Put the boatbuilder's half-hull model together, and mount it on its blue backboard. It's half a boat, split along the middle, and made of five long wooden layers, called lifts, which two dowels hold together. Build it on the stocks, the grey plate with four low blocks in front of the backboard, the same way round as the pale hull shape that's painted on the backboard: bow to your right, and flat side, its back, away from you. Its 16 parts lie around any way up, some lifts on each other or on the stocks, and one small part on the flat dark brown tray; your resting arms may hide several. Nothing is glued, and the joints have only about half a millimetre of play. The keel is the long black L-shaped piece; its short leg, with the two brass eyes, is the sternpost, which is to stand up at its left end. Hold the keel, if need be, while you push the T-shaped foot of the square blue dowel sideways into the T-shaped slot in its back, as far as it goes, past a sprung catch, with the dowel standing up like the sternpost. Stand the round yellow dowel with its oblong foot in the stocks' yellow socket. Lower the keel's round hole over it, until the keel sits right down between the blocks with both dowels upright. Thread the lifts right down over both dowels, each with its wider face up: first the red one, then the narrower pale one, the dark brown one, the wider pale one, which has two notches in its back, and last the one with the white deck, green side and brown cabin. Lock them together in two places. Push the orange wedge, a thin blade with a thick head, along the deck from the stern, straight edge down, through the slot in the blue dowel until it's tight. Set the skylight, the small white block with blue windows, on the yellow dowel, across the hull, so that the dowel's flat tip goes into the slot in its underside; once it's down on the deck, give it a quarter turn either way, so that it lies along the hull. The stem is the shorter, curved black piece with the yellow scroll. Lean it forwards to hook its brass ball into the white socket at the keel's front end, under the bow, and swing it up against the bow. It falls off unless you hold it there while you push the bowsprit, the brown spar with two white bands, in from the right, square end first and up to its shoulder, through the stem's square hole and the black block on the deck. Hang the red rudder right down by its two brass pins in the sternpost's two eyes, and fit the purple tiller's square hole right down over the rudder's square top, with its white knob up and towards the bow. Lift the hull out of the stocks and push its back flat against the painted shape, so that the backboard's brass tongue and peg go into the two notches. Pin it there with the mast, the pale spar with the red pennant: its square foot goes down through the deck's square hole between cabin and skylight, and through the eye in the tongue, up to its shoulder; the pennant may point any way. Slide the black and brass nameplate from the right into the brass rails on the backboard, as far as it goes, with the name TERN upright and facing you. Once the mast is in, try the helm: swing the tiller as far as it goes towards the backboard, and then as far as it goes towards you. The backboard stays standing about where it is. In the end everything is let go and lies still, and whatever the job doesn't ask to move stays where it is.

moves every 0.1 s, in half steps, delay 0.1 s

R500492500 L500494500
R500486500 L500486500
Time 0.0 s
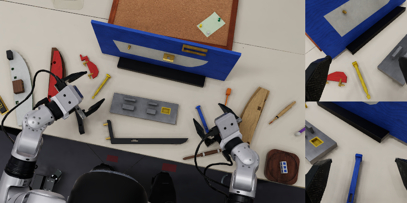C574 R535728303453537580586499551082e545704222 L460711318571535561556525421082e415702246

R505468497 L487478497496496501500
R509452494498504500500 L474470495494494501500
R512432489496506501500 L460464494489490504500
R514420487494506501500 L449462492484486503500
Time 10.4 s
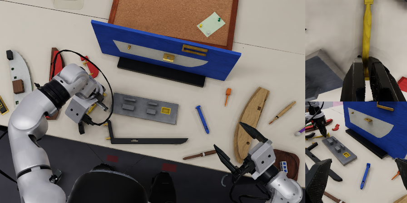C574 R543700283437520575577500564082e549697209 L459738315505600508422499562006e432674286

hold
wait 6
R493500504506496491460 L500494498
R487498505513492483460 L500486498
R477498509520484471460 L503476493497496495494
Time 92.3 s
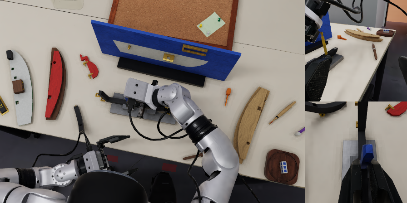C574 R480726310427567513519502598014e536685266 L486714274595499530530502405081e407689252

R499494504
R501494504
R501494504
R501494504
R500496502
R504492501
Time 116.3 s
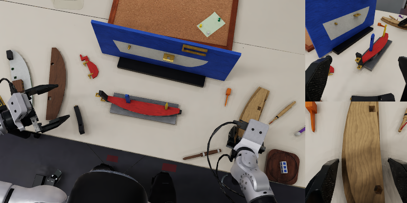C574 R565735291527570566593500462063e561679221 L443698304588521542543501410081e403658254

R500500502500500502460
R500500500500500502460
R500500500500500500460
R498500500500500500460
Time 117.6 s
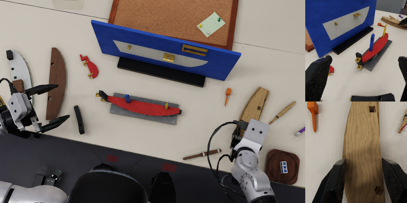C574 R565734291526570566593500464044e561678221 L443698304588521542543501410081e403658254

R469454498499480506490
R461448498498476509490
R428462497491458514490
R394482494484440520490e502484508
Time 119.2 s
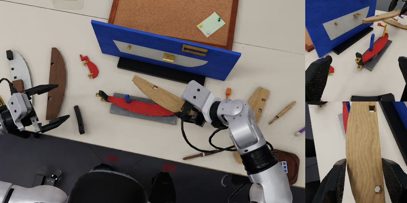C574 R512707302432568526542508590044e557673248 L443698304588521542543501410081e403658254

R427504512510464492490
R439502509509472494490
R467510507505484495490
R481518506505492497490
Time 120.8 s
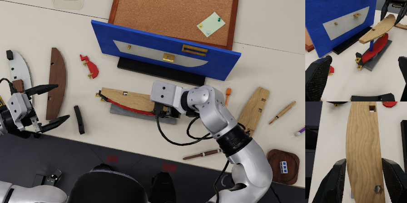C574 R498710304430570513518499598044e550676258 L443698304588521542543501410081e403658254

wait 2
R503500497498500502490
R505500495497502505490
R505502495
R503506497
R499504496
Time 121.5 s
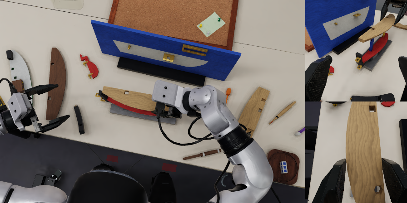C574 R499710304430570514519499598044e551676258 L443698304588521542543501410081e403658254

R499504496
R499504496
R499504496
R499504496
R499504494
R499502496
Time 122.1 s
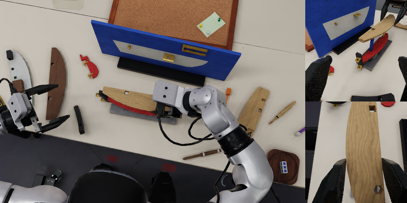C574 R499711304430570514519500598044e551676258 L443698304588521542543501410081e403658254

R497500497
hold
hold
hold
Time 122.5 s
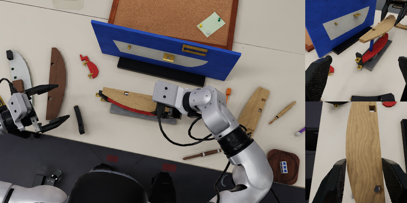C574 R498711303429569513519501598044e551676257 L443698304588521542543501410081e403658254

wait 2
R502502500
R502502500500500498490
R502506500
R502510500
R502510502
R502512502
R501514504
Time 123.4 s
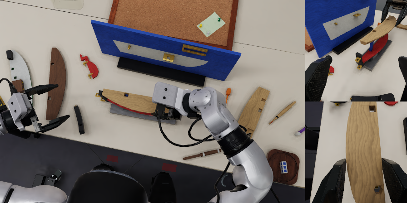C574 R498712303429569512518502598043e551677257 L443698304588521542543501410081e403658254

R501518504
R501514504
R502514502
R500516502
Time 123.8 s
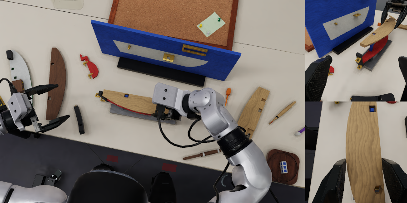C574 R498714303429569512518502598043e550678257 L443698304588521542543501410081e403658254

R500512502
R501514504
R503516503
R503516503
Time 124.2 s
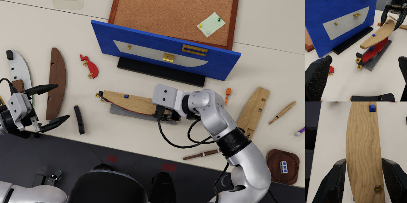C574 R498716303429569512518502598043e550679257 L443698304588521542543501410081e403658254

R500516502
R500518502
R500516502
R503516503
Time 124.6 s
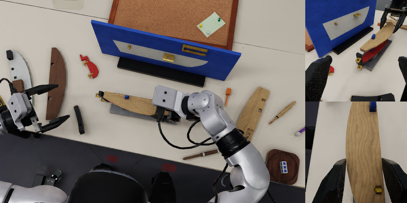C574 R498718303429569512518502598043e550680257 L443698304588521542543501410081e403658254

R500518502
R500516502
R500516502
R500518502
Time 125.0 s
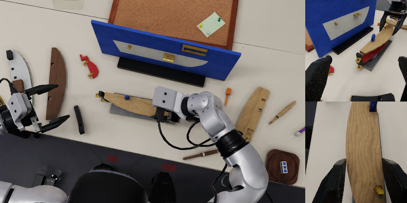C574 R498720303429569512519502598043e550681257 L443698304588521542543501410081e403658254

R502516502
R502516502
R500518502
R500518502
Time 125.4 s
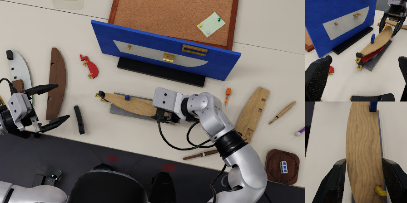C574 R498723303429569512519502598043e549682256 L443698304588521542543501410081e403658254

R500518502
R500518502
R500516500
R502514500
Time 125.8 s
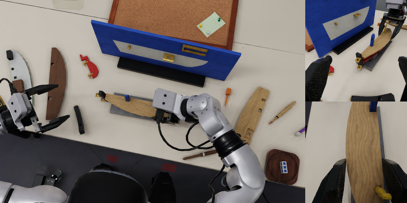C574 R498725303429569512519502598043e549683256 L443698304588521542543501410081e403658254

R500514500
R500514500
R500516500
R500510500
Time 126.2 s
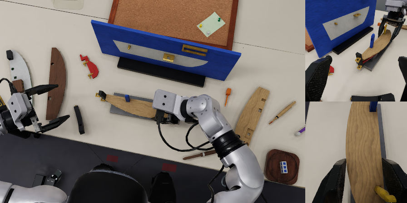C574 R498727303429569513519502598043e548684256 L443698304588521542543501410081e403658254

R500508500
R500506500
R500506500
R500506500
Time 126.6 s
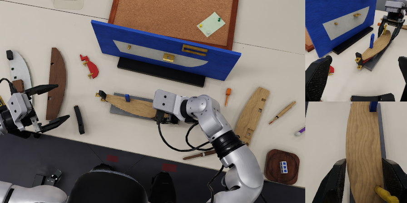C574 R498727303429569513519501598043e548684256 L443698304588521542543501410081e403658254

R500506498
R502504498
R502504498
hold
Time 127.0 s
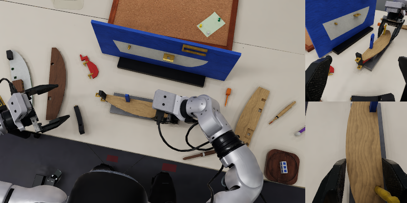C574 R498728303429569513518501598043e548684256 L443698304588521542543501410081e403658254

R500500500
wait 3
R500500500500500500514
R500500500500500500512
R500500500500500500510
hold
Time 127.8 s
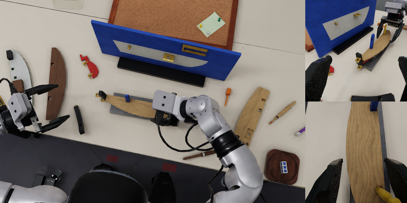C574 R498728303429570512518501598054e548684256 L443698304588521542543501410081e403658254

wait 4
R506492499
R512488497
R522476495
R525468493
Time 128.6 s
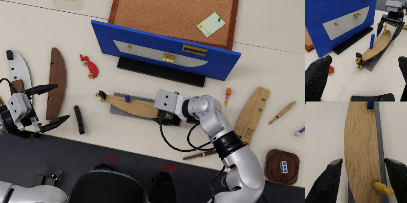C574 R501727303430570514519500598054e549684256 L443698304588521542543501410081e403658254

R527464492
R523464493
R511476496
R500484498
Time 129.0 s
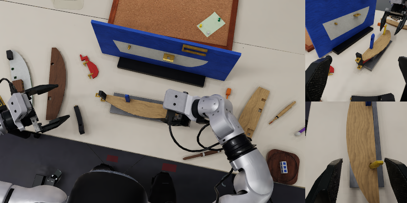C574 R506723302430570514519500598054e552681254 L443698304588521542543501410081e403658254

R494492499
R496492501
R496494501
R496494501
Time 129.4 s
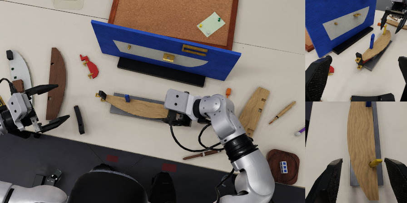C574 R506722302430570513519500598054e552680253 L443698304588521542543501410081e403658254

R498496500
hold
hold
hold
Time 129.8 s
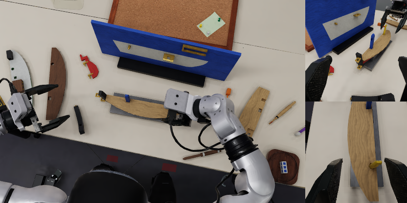C574 R506721302429570513519500598054e553680253 L443698304588521542543501410081e403658254

R515492495504508507527 L496516511496492499488
R530484487507514513527 L492532520494484499488
R548474477510522520515 L488554529487472499493
R552466477514526526500 L485566534486466501500
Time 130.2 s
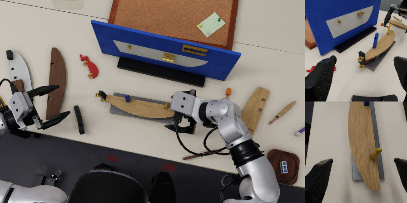C574 R510720300427566518524500597080e555679248 L442701306586521547548499412070e403660255

R571450467520536535500 L477576538477452505500
R585438459525544540500 L470580539471444510500
R594426453530552543500 L466574532465438516500
R591416456533552542500 L470568523463438516500
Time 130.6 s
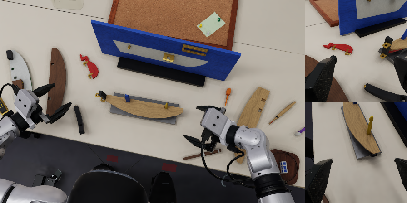C574 R525715292424551541548500588081e561675230 L437714314567531567573491432069e403664256

R581414466535548538500 L471558516461440519500
R572420472533544532500 L470556513461438521500
R554438482527534523500 L467548509463440520500
R544454486522526516500e494470493 L471542506465444520500
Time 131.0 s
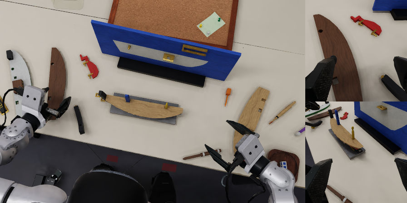C574 R538704284432528568571501571081e561663218 L431724317534554577593490466069e403663257

R526474497514514509500e497490495 L480532500470456515500
R514490497505508503500 L485524497476466511500
R506500499 L489514496483478508500
R507512492494502499500 L497510497489486504500
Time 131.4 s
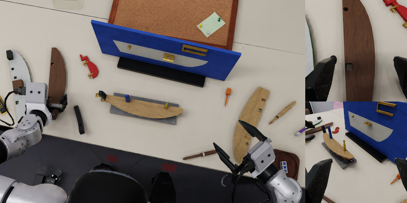C574 R542698284436518575576499565081e561659218 L426729317508568573600496493069e404664259

R505514493 L504504499494492501500
R507514492494502499500 L509500502
R505514493494502499500 L511498504
R503508495 L511496504
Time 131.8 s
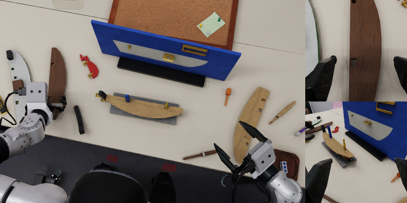C574 R542699283437518575577500564081e561659218 L425730317502571570600498499069e404664260

L511496506
L511496506
L507498505
L504498501
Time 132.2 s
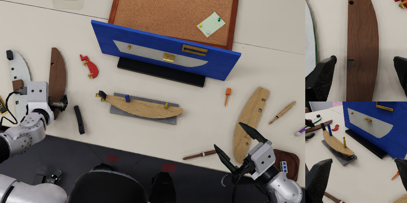C574 R543700283437519575577501564081e561659218 L426730317503571570600498499069e404664260

hold
hold
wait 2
L499512513
L499522523500500502500
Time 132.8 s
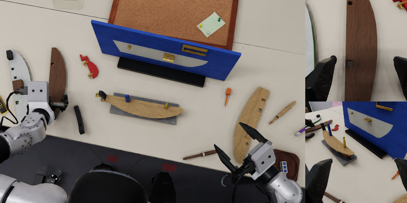C574 R543700283437519575577501564081e561659218 L427730317503571570600497498069e404665260

L496526528
L490514519501498506500
L491510514
L493510514
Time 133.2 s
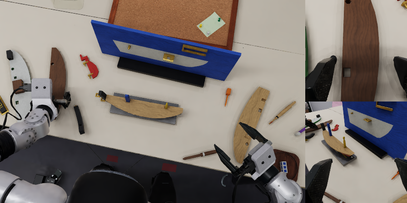C574 R543700283437519575577501564081e561659218 L427734321503571570600497499069e405668263

L497512515
L497512515
L495510515
L495512513e502522498
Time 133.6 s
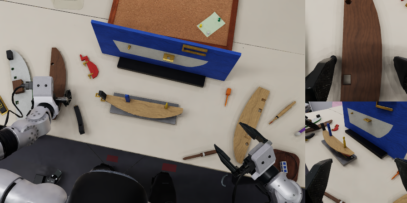C574 R543700283437519575577501564081e561659218 L427736323502571570600498499069e406671264

L494510511e501522496
L499500513
L499500506
hold
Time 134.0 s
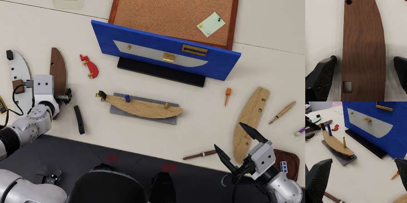C574 R543700283437519575577501564081e561659218 L426737324502571570600498499069e406673264

L497500503
L496500501500500502460
L498500500500500502460
L498500500500500500460
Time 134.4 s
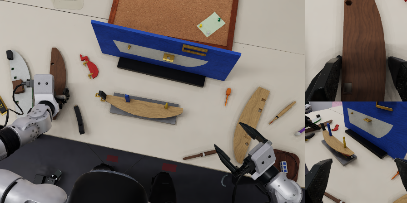C574 R543700283437519575577501564081e561659218 L426737324502571570600499499052e406673264

L498500500500500500460
L498500500500500500460
L498500500500500500460
hold
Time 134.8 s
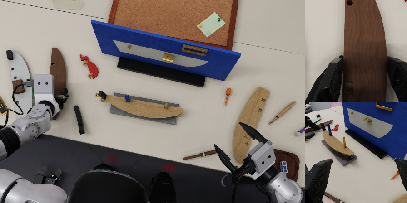C574 R543700283437519575577501564081e561659218 L426737325502571570600499499049e406673263

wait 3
L500494498
L500486498
L505472495502506500490
L515462495502512498490
L527448492502520498490
L535440491501524496490
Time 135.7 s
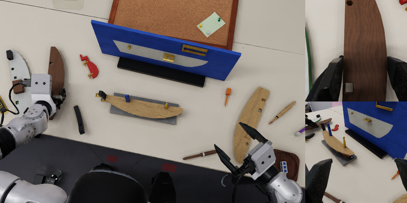C574 R543700283437519575577501564081e561659218 L426733324504571570600500494049e405669262

L558440484501548496490
L581446479499568494490
L595446474499582496490
L596444469499584496490
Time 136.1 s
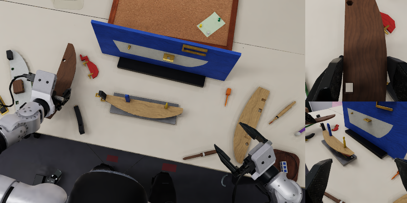C574 R543700283437519575577501564081e561659218 L435723321526570566594498466049e404662260

L600440469501584496490
L604438470503584493490
L610444470503584495490
L616452469503584495490
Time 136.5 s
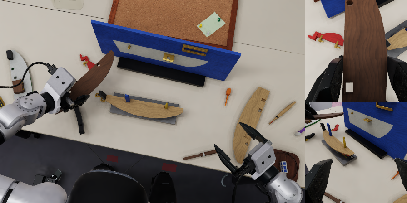C574 R543700283437519575577501564081e561659218 L454713316558568544565495424049e405660261

L613464472506582501490e529542557
L609474475509578504490e543544567
L603480476511576506490
L593486476512572508490
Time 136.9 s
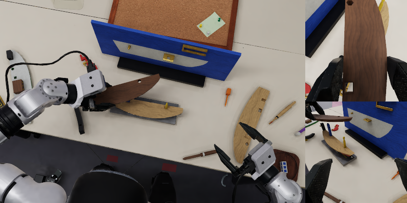C574 R543700283437519575577501564081e561659218 L475708309574567511518496402049e411666271

L572498474508558510490
L556504476506548511490
L532512487506528507490
L518518496505516503490
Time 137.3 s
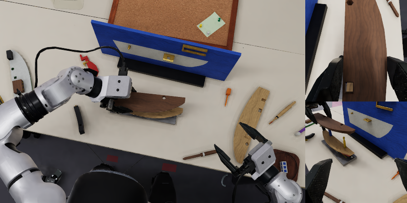C574 R543700283437519575577501564081e561659218 L487708305570571489485500401049e420669280

L508510500502506500490
L508500498
L508494498
L509492496
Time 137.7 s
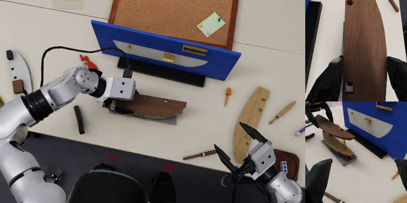C574 R543700283437519575577501564081e561659218 L487711305568572487481500402049e422670281

L509492496
L509492496
L508492498
L506494499
L504494499
